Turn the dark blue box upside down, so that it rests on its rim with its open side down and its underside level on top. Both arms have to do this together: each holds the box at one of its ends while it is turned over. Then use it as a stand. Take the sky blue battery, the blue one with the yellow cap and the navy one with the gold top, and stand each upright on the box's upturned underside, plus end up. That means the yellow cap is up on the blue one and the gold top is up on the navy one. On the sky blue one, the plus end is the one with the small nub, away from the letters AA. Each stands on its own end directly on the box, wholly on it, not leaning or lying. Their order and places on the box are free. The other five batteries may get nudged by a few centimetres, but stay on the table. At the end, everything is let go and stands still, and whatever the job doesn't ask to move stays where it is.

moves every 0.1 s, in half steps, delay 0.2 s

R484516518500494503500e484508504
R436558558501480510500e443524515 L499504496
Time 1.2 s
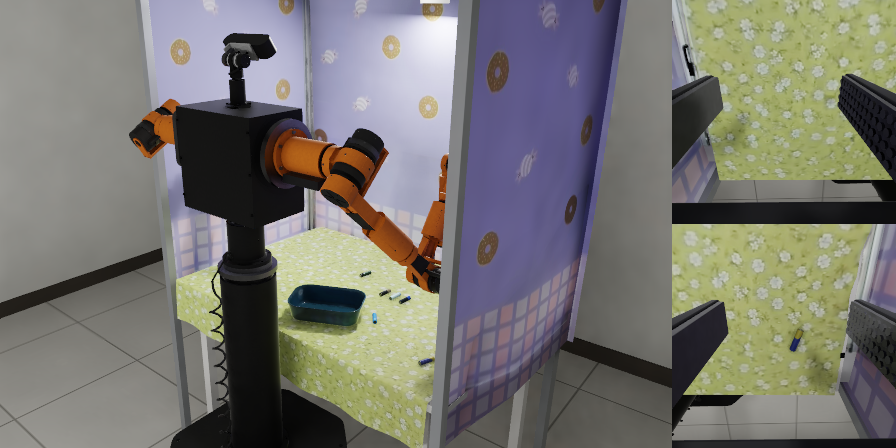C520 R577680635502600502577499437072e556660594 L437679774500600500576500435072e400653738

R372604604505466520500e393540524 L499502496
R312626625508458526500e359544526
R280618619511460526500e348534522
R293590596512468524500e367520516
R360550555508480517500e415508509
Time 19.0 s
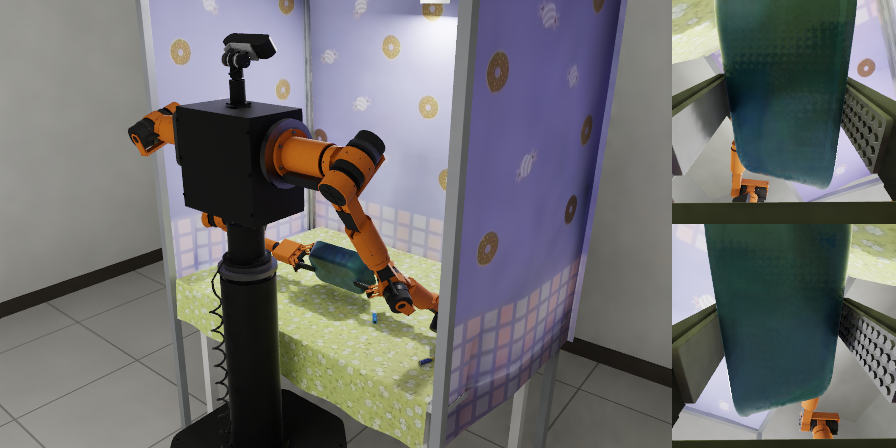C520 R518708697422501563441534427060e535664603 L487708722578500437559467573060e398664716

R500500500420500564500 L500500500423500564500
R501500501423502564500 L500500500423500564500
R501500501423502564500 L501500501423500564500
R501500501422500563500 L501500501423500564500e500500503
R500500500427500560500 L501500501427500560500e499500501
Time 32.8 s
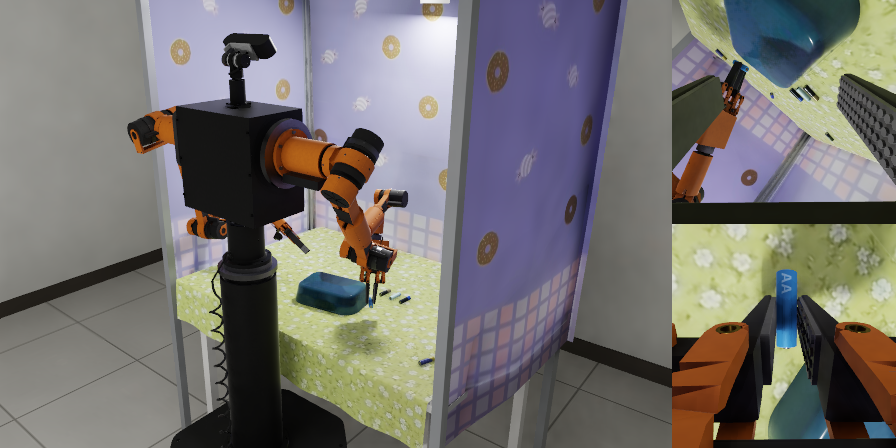C520 R526719673489595471402485489013e514655625 L474702734567550445519560578071e387670710

R448430549534464548500e531488509
R451422547534464545500e531488509
R459422538534466539500e528488509
R469426532533472532500e522490506
R480442522528480523500e517492503
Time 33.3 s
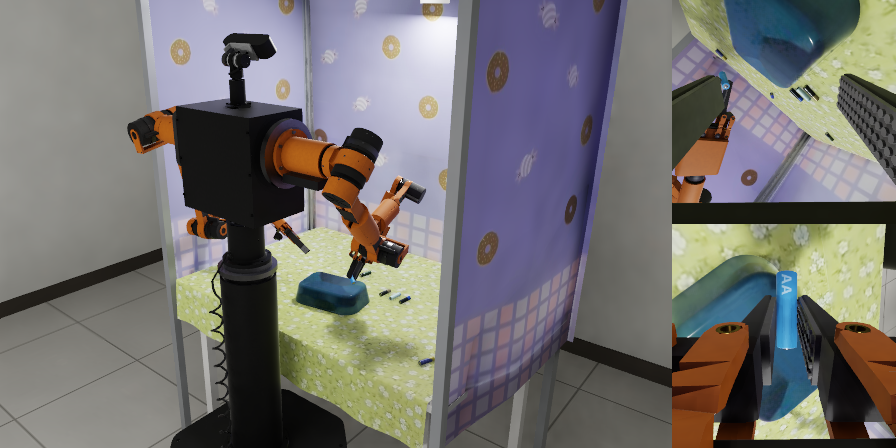C520 R511702686455588488426456449013e521652628 L474702734567550445519560578071e387670710

R490464512515488513500e510496502
R497486503504496504500e504496502
hold
hold
hold
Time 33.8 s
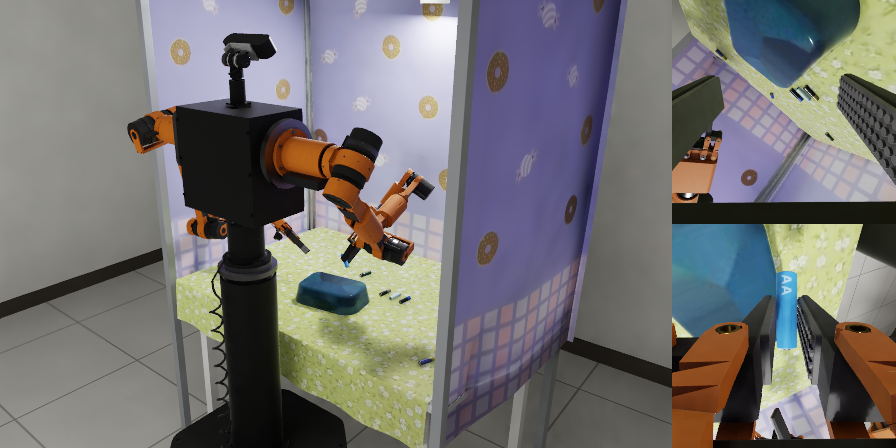C520 R507691690443582495441455433013e525651629 L474702734567550445519560578071e387670710

hold
R494504503503498503500e500502497
R480514511512492510500e497508491
R464524520522486518500e496514484
R451532527532482525500e495520477
R442534535539482529500e494524473
R438532539543488534500e492526469
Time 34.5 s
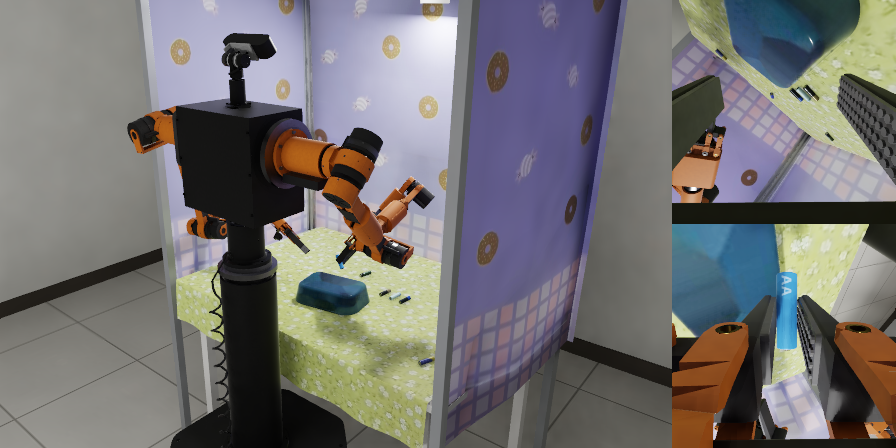C520 R501694694435576501452459422013e524653626 L474702734567550445519560578071e387670710

R441530542546494534500e488528464
R449530542544502530500e488528461
R462526541543508525500e488526461
R476524536538510520500e490522466
R486522529528512515500e491518473
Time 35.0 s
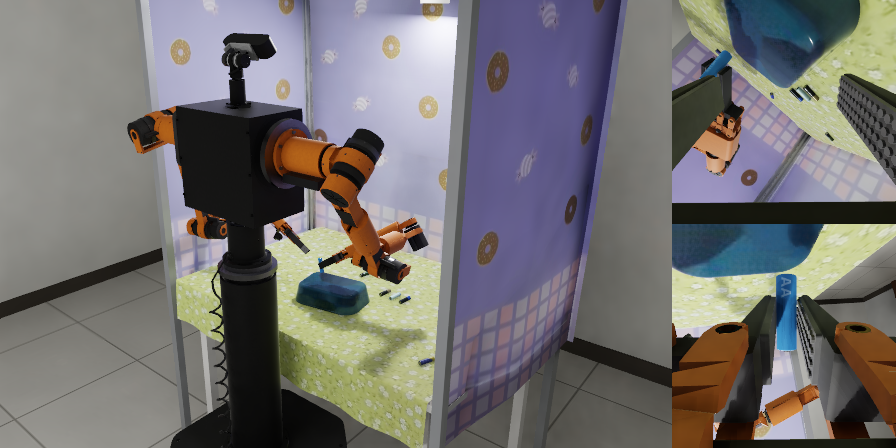C520 R486702705416549523467486407013e522660618 L474702734567550445519560578071e387670710

R494518522521512511500e492514477
R498512513511508506500e493510484
R500506503e497504494
hold
hold
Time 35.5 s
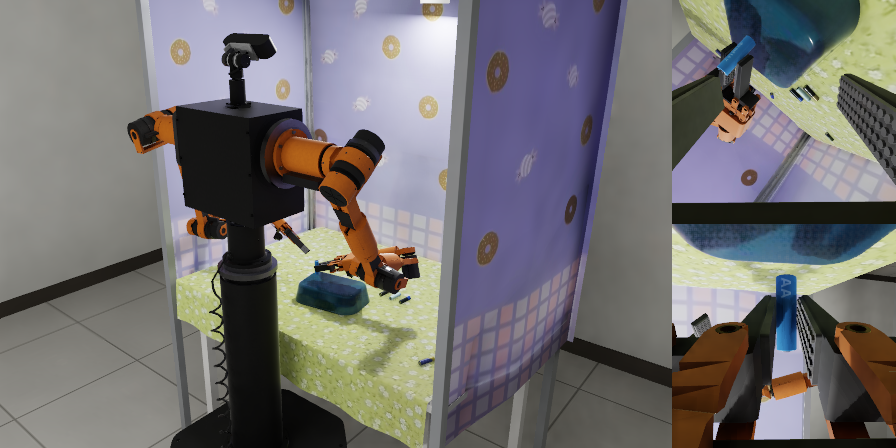C520 R483707711414534538460502408013e520663612 L474702734567550445519560578071e387670710

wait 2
R500512500
R501524499
R503522500
R501516501
R501512501
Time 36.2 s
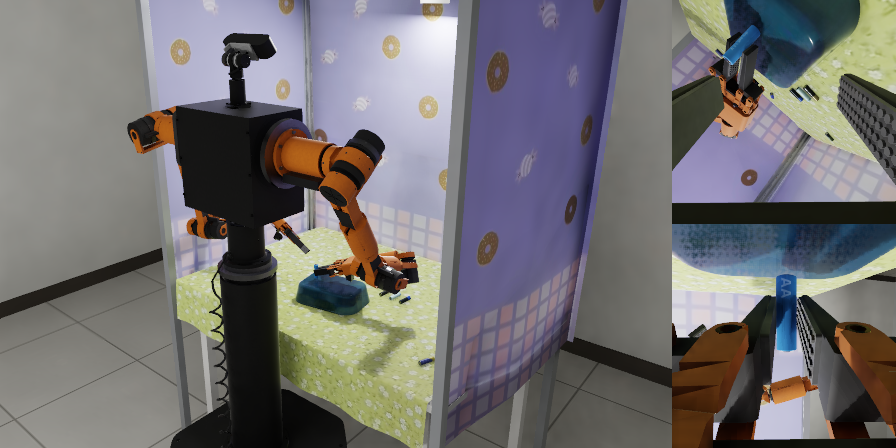C520 R483710710414534538460502408013e521663612 L474702734567550445519560578071e387670710

R500510500
R500508500
R500504500500500500527
R500502500500500500527
R500500500500500500519
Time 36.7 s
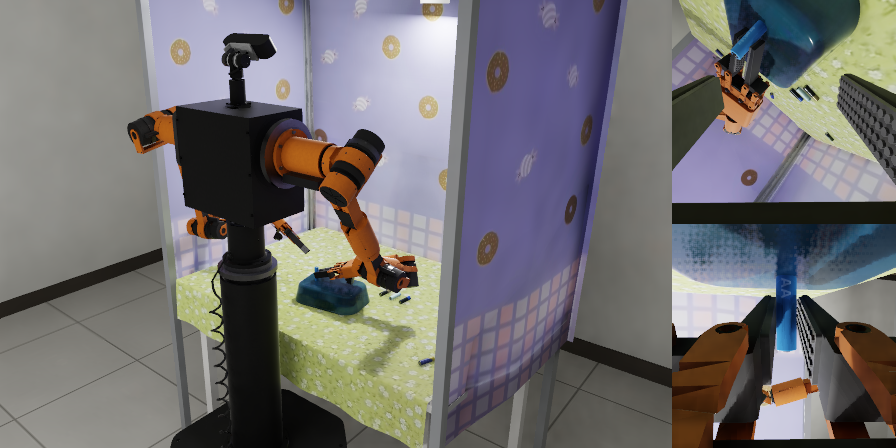C520 R483713711414533538460501408013e522663613 L474702734567550445519560578071e387670710

hold
hold
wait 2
R510494496
R519488491
R520488489
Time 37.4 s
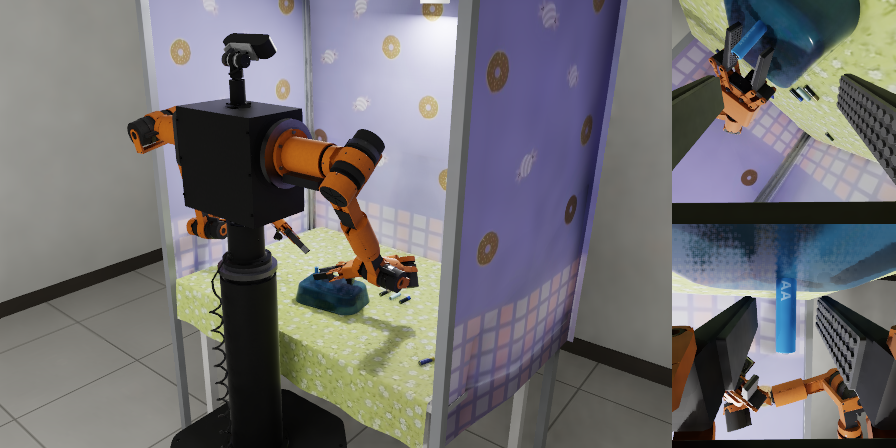C520 R484713711414533538460501409039e522663613 L474702734567550445519560578071e387670710

R519486491
R520482492
R519482493
R513480493
R513476493
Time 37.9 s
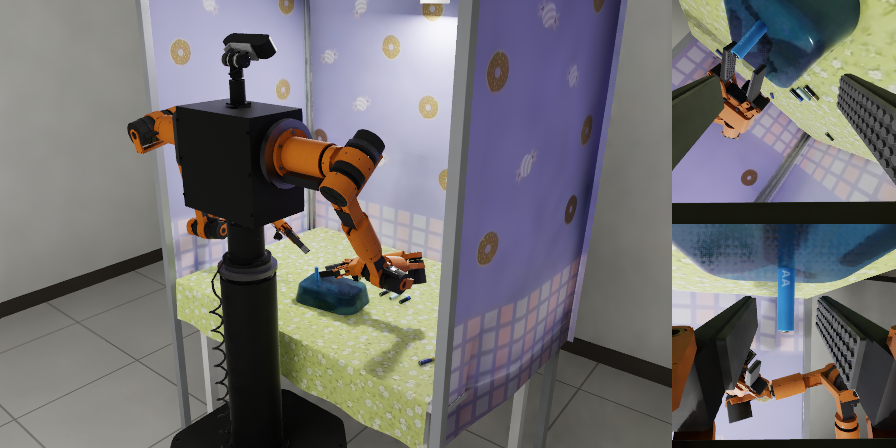C520 R489710709414534538460502408039e524663611 L474702734567550445519560578071e387670710

R511476495
R506488497
Re506504492
Re506504492
hold
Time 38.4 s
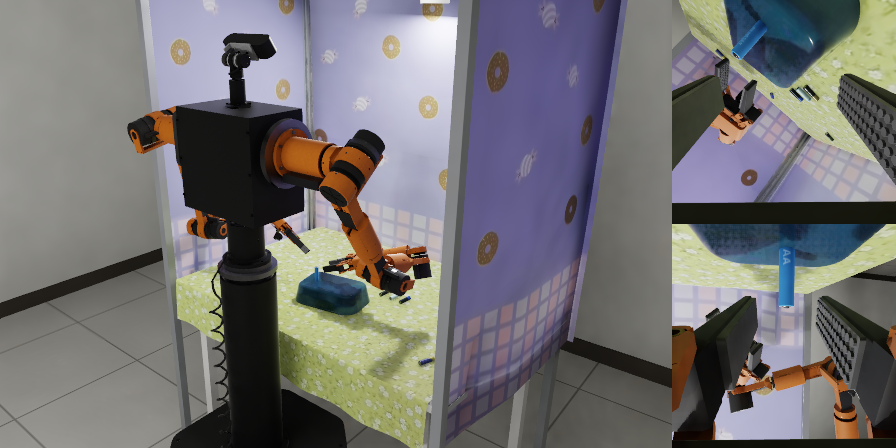C520 R492705707414534538460502408039e524664610 L474702734567550445519560578071e387670710

hold
hold
R510498499500498494500e504498502
R538496500501494483500e518490513
R578490501499490470500e537476528
R613480501497488459500e550466538
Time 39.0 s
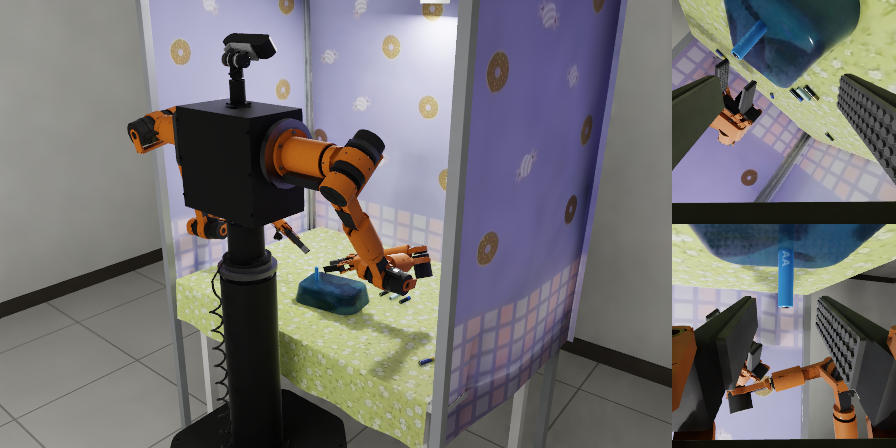C520 R493705707415537537461503408039e527663610 L474702734567550445519560578071e387670710

R637470500496490452500e555458541
R647462499493494452500e555454541
R642458496491498459500e550454538
R615460493494502467500e537462528
R571472494495502480500e522478515
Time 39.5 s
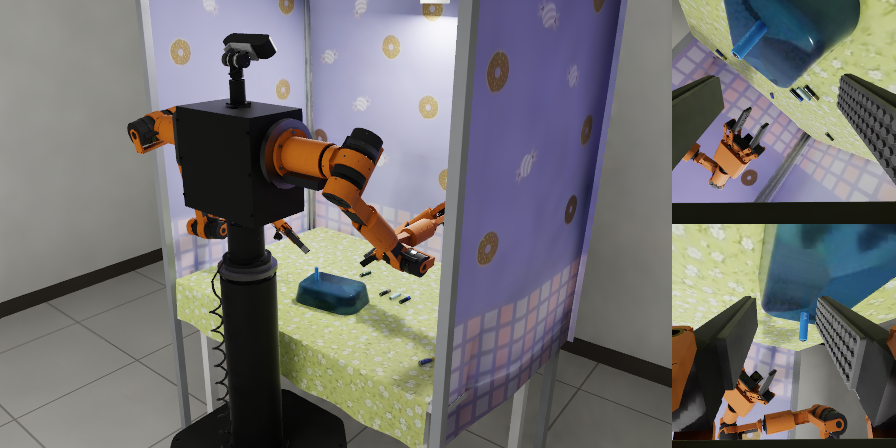C520 R526698706433569528472511405039e539654620 L474702734567550445519560578071e387670710

R526486498499500493500e510490507
R506496500
R500500500
hold
hold
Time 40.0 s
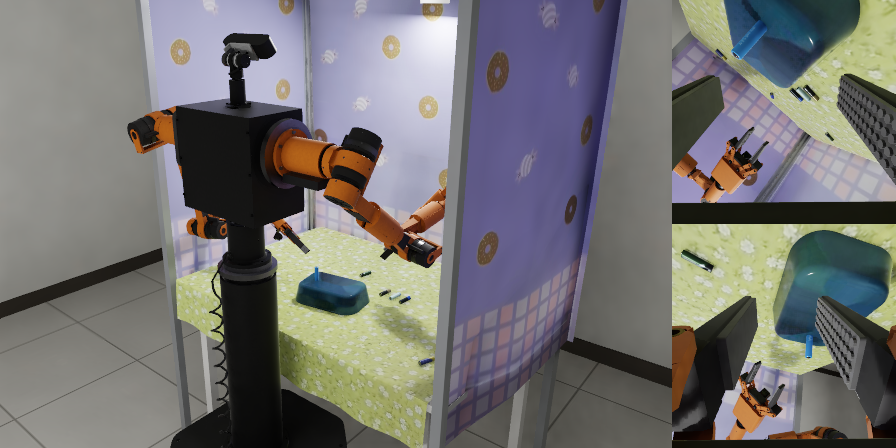C520 R540692706443578527473513405039e544649623 L474702734567550445519560578071e387670710

R527516488497502494500e506502495
R596556453492504477500e522508477
R673596403486506461500e538514456
R718608355476504454500e547516442
R719594327470502454500e549514438
R683564333471502461500e538512445
R614534385481502477500e524508464
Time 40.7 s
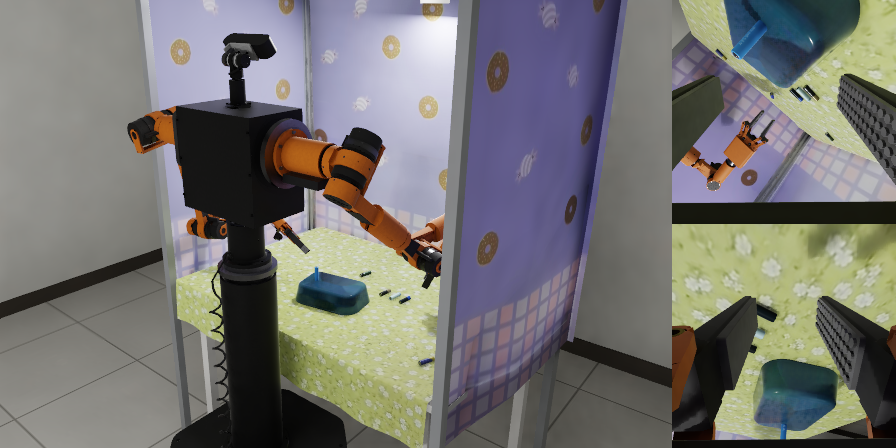C520 R578712682469594516475508404039e551651615 L474702734567550445519560578071e387670710

R542512455492502491500e510502485
R507502493
hold
hold
hold
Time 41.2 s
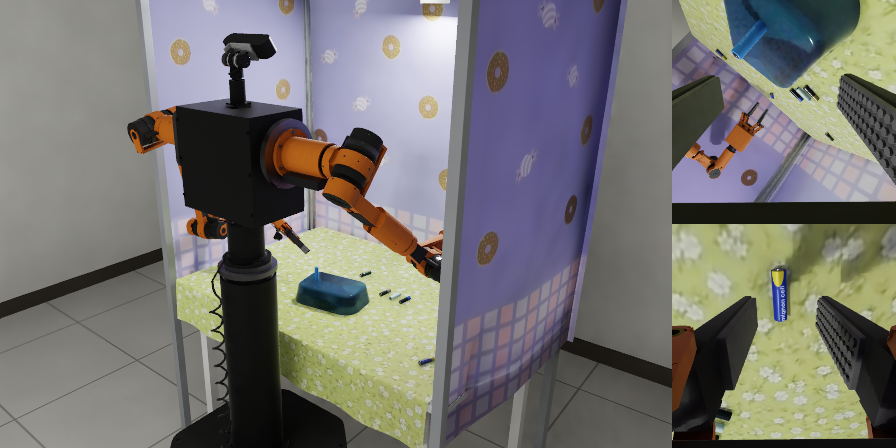C520 R599719662484599505474500403039e557653607 L474702734567550445519560578071e387670710

R499512501500498500500
R498524504
R498526504500496500500
R497524506
R497526506500498500500
R498526504500496500500
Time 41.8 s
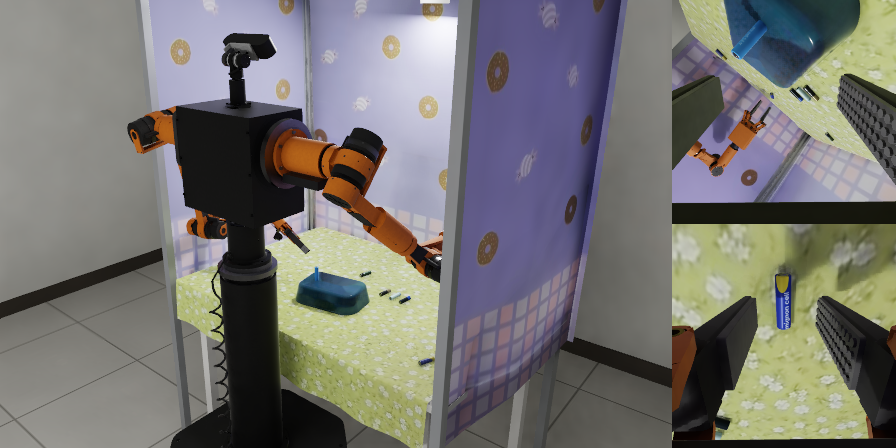C520 R600723662485599505475501403039e556653607 L474702734567550445519560578071e387670710

R497524503
R496520501
R496518501
R499518501
R499510501
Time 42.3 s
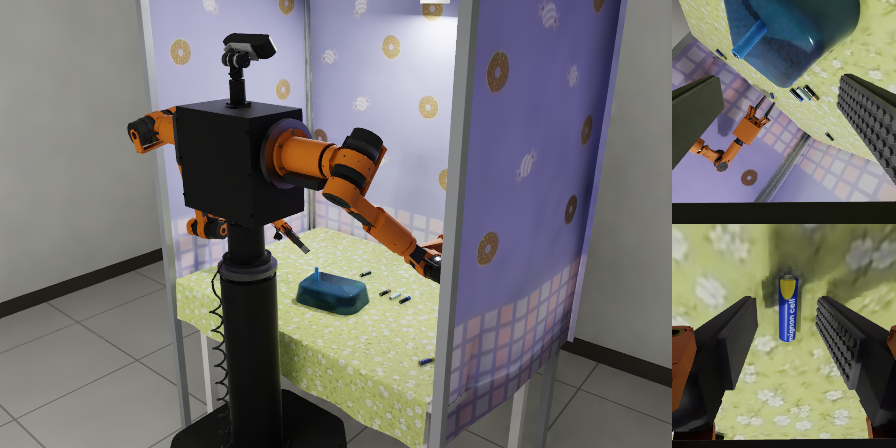C520 R599729663485599504477501403039e556654607 L474702734567550445519560578071e387670710

R497508500
R497512500
R500510500
R500504500500500500472
R500500500500500500472
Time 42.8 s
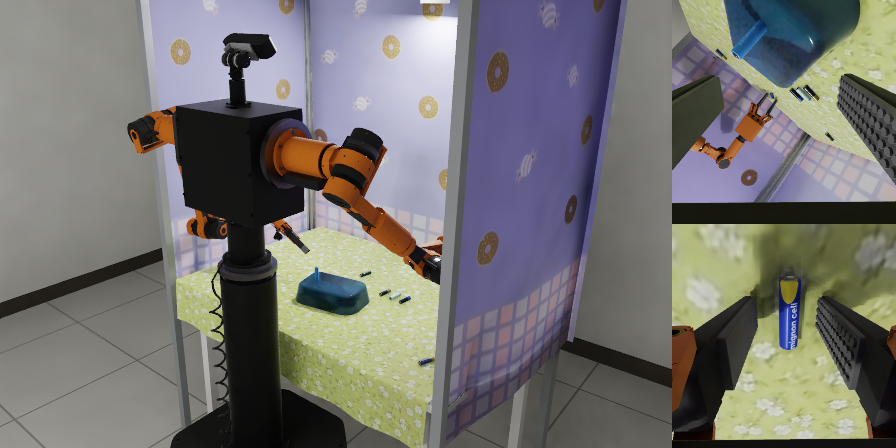C520 R598733664484599504477501403039e555654607 L474702734567550445519560578071e387670710

R500500500500500500482
hold
hold
hold
R500488500
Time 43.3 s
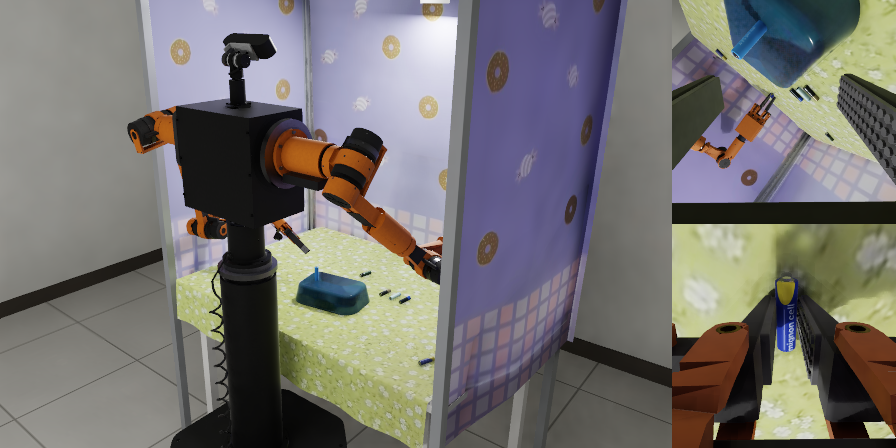C520 R598733664484599504477501403013e555654607 L474702734567550445519560578071e387670710

R500476500
R500472500
R500472500
R499482501
R500494500
hold
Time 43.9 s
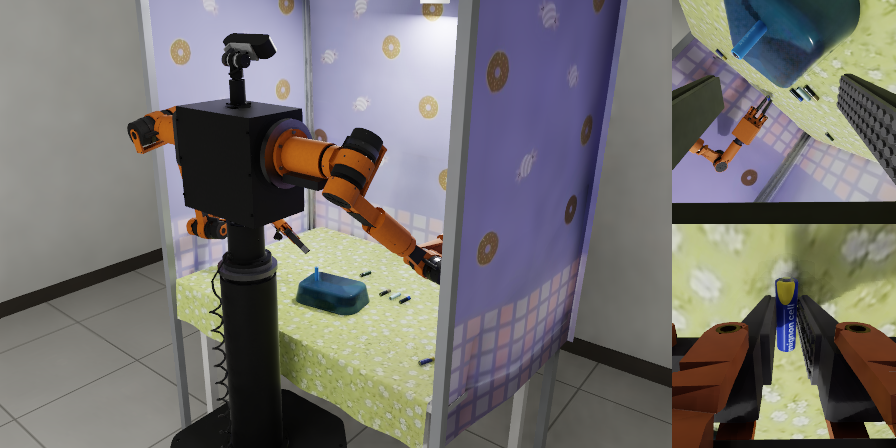C520 R598728663484599504478500403013e555654607 L474702734567550445519560578071e387670710

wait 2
R498500504501496501500e501498501
R491498514506490503500e500500500
R481492526514480503500e497504497
R473488536520470503500e493506496
R465486544523464503500e494506497
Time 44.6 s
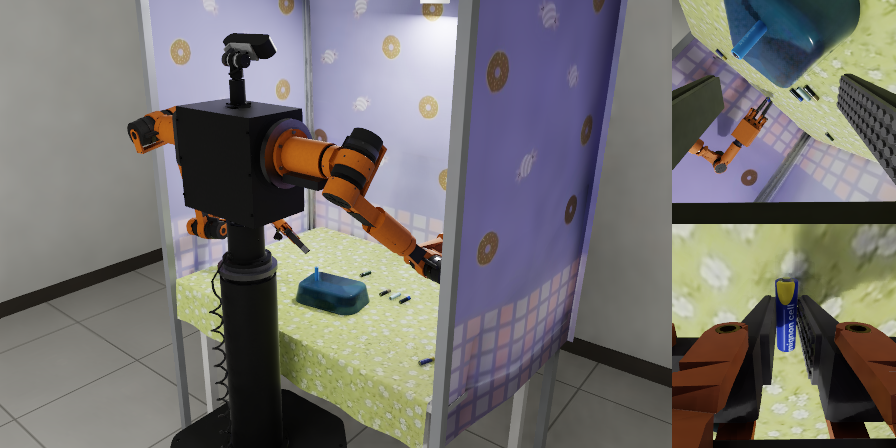C520 R597727665483598505481502402013e555654607 L474702734567550445519560578071e387670710

R457482551528458504500e493506496
R452476554532452502500e492508494
R446470556534448501500e492508494
R443464559538448500500e493506496
R442460558540448498500e492508494
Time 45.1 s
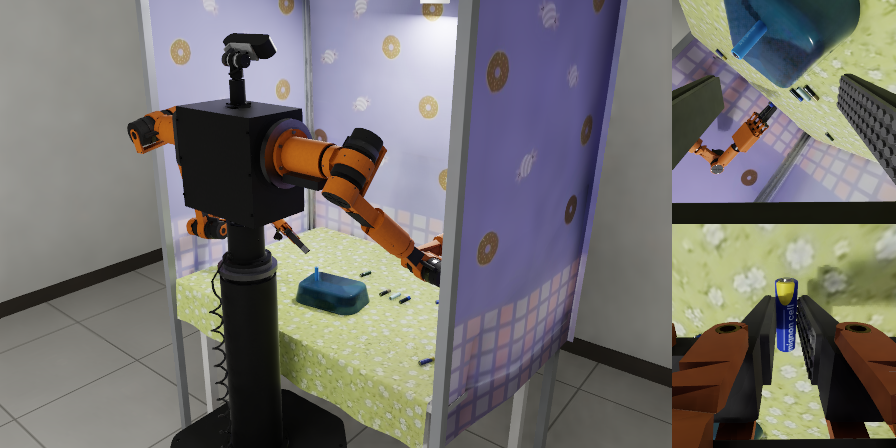C520 R585721679474594523524529407013e553656606 L474702734567550445519560578071e387670710

R440458551541448497500e490508495
R442456546541452497500e490508495
R445456541537456495500e492508494
R449458534536460494500e493506496
R455462528533466494500e492508494
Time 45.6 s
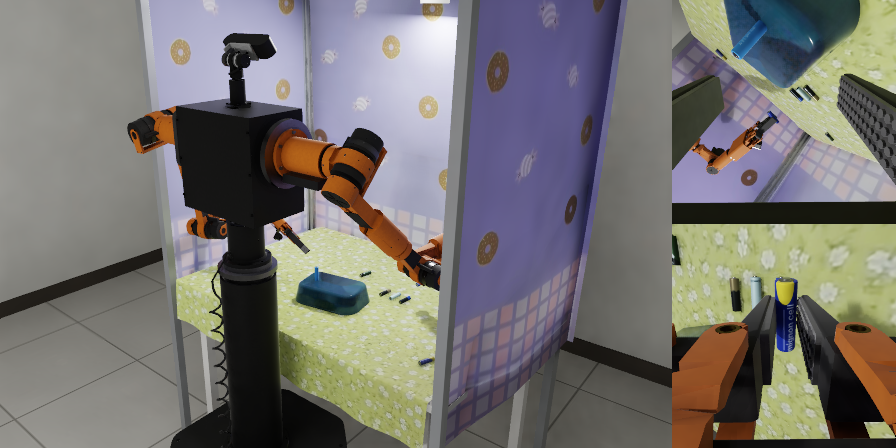C520 R571711692461583540561555443013e551658605 L474702734567550445519560578071e387670710

R463468522526474495500e493506496
R473476515520482498500e494504497
R486486508511490498500e497502497
R494496503e499500499
hold
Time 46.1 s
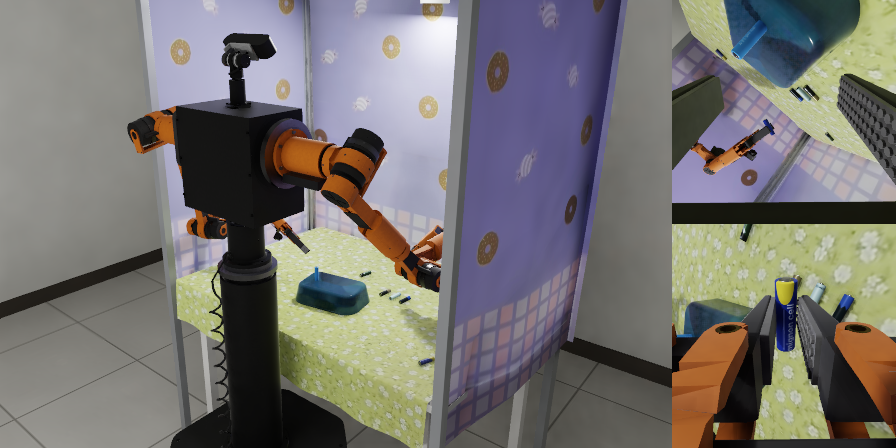C520 R559701700452573549576562481013e549659604 L474702734567550445519560578071e387670710

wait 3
R497500500501498501500e500500500
R489504502506494500500e494504497
R476508506511490498500e486510491
R463514507516486496500e479516487
R452516510520484498500e474518484
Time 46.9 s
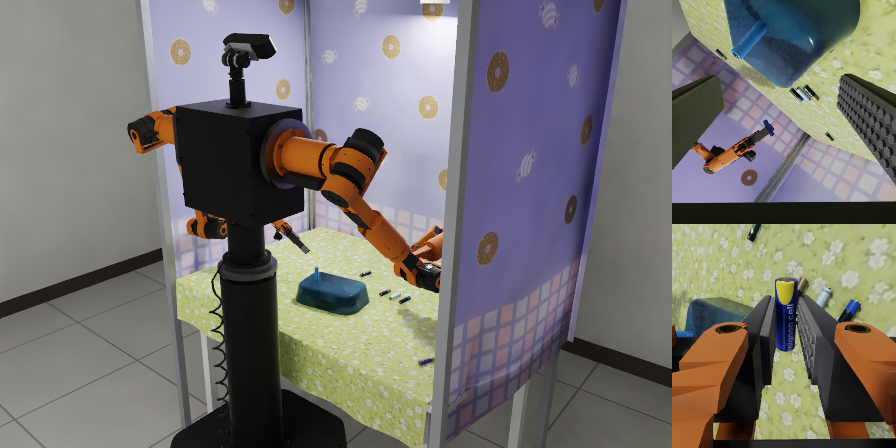C520 R557701700451572550577562487013e548660603 L474702734567550445519560578071e387670710

R442516511524482496500e471520481
R433518511528480495500e465524478
R428518511531478495500e461524476
R423516509533478494500e457524475
R422514508536482494500e453524470
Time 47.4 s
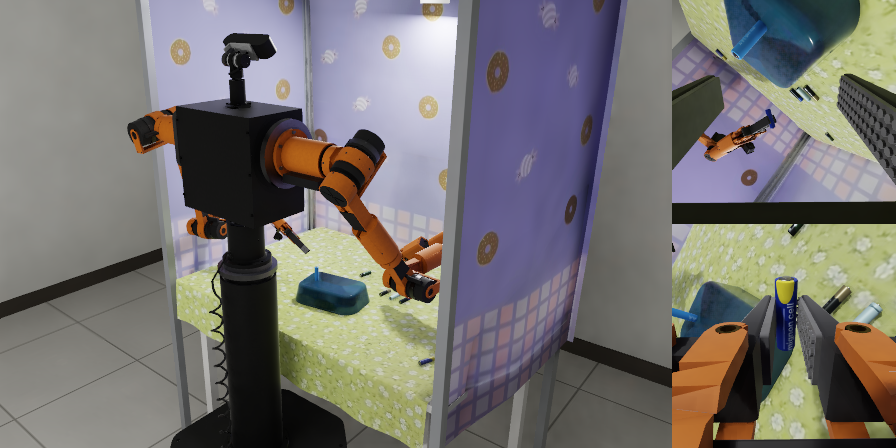C520 R543705703445562556580558515013e540666598 L474702734567550445519560578071e387670710

R421512506537484495500e450524467
R419508505537484495500e450520467
R421506503537488493500e449520466
R426504501537492493500e447518462
R431502499534494493500e449514463
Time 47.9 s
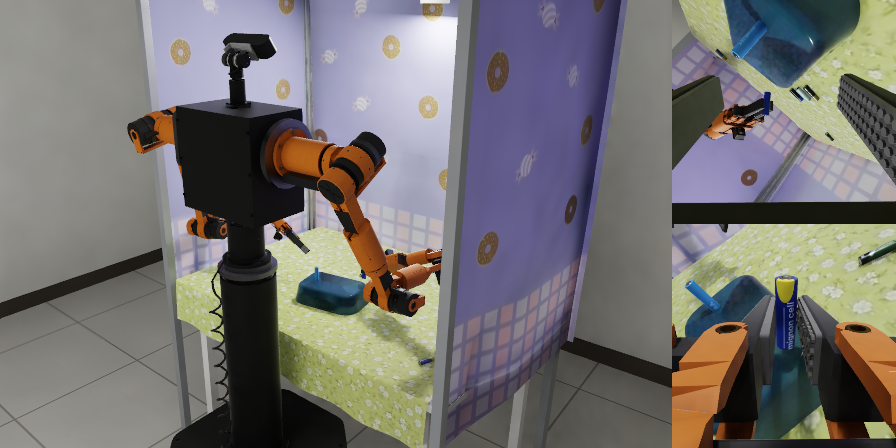C520 R524707706439546564579542545013e529671591 L474702734567550445519560578071e387670710

R436498500531498492500e449512466
R443498498531500492500e451510466
R449498496529500492500e456506470
R458498496524502494500e458504473
R465498495520504495500e464502476
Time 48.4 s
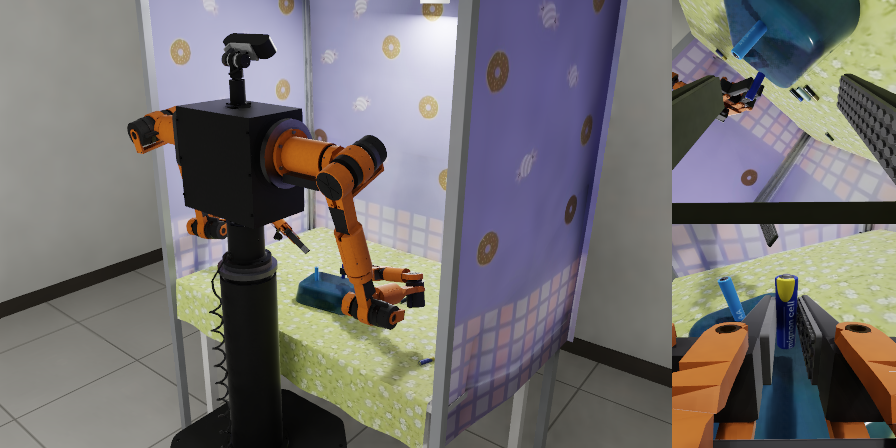C520 R505708706439527574579515560013e514675580 L474702734567550445519560578071e387670710

R472498496516504496500e470502476
R477500497513504496500e476500484
R483502497509504497500e482500487
R492502497e490500493
Re497500500
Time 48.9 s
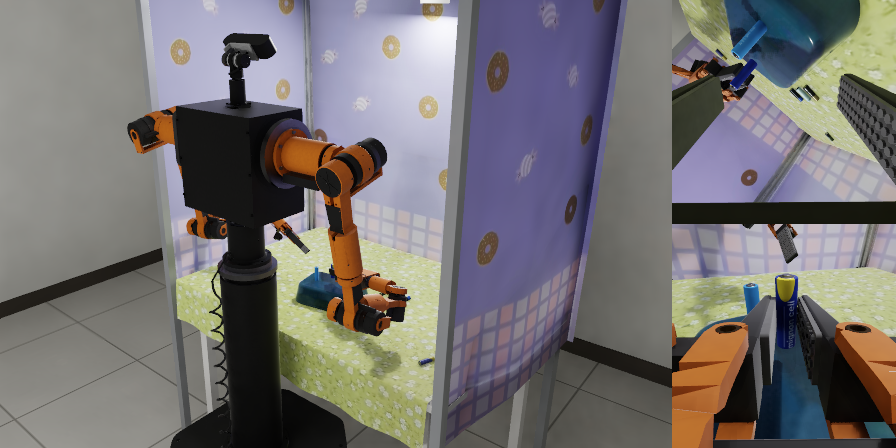C520 R496707705442518580581500558013e506676575 L474702734567550445519560578071e387670710

hold
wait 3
R500512500
R500524500
R500522500
R501514499
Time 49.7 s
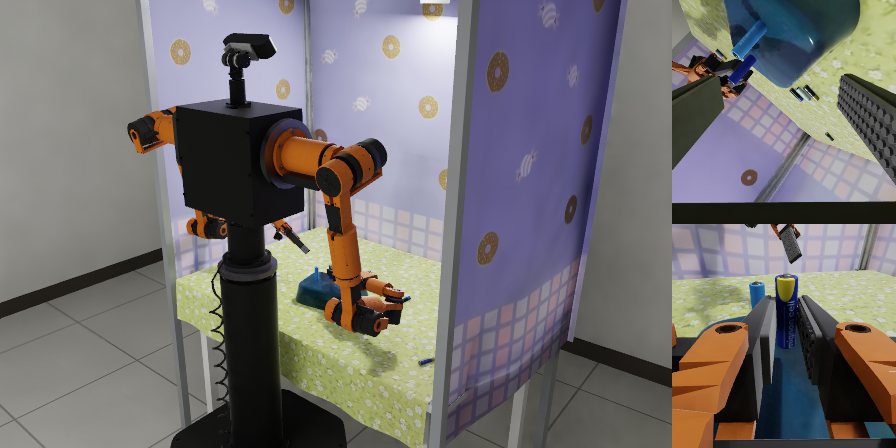C520 R495709704443517580581499558013e505676574 L474702734567550445519560578071e387670710

R503512500
R501510501
R500508500
R500504500501500499527
R500502500501500499527
